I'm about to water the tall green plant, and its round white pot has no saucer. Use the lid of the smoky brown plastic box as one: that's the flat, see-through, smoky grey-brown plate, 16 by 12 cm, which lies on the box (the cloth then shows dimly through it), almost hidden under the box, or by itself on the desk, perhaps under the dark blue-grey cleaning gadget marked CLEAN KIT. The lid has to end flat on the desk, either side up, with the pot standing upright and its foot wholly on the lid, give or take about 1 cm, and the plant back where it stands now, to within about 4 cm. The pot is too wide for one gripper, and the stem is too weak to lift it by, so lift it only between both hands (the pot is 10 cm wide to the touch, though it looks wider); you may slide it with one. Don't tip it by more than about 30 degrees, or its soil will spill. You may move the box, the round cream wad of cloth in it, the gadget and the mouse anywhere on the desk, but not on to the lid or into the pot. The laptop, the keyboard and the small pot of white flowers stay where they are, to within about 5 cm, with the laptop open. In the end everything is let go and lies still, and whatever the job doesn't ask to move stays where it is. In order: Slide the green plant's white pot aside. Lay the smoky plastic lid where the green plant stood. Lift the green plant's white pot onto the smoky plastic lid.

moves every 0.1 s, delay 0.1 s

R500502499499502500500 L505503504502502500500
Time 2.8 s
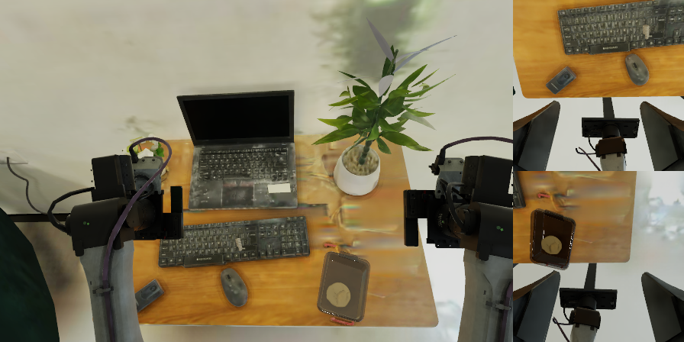C559 R575677317499589546600503497087 L436676324502588547600500495087

R499505499498504499500 L510507508503504499500
R499510498497507498493 L519512517507507498492
R498514496496510498493 L528512524512509497493
R498512496496511497495 L528507524514509496495
R499509495498512496493 L530504528516509495493
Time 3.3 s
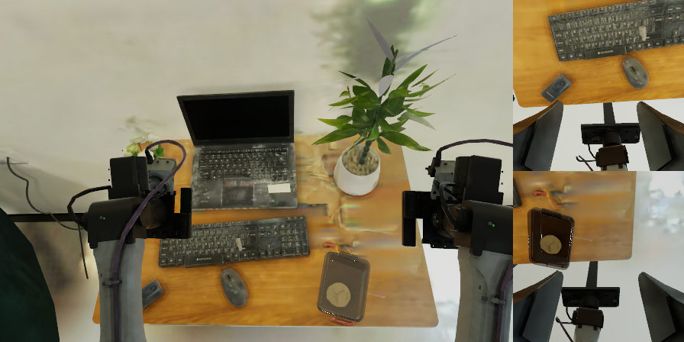C559 R574681317502591541600502491081 L442684328507588547599499487080

R499508494499514495493 L532504532518509494493
R499510492498515495495 L536507534518511493500
R500506493500513496500 L529502527515509493500
R501506493500513495493 L529499529516508493493
R501507493501514494493 L532499531517509492493
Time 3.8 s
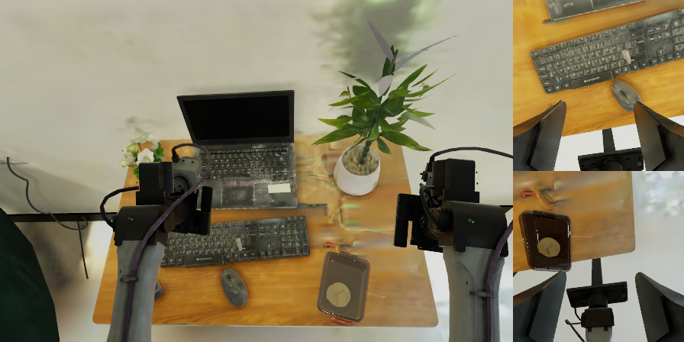C559 R573686316510593536598497480073 L450691336514582555597498478072

R500509492500514493495 L538505532518510492500
R501506493501512494500 L531499527515508493500
R502506494502513494492 L531497529516508492493
R502507493502513493493 L533496532517508491493
R501510492502514492495 L538506533516510491500
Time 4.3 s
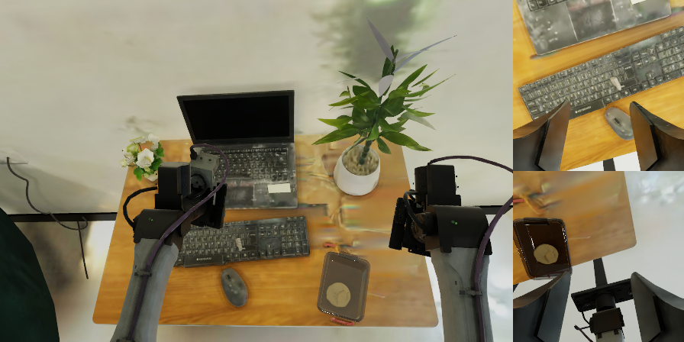C559 R572691314520593532594491467061 L460697346524573564595497468060

R502506493502512493500 L533503527513508492500
R503506493503513492492 L533504530514508492493
R503507494505513491492 L535505533514508491493
R502511492504514490495 L540510534515510490500
R503506493504511492500 L533506529512508492500
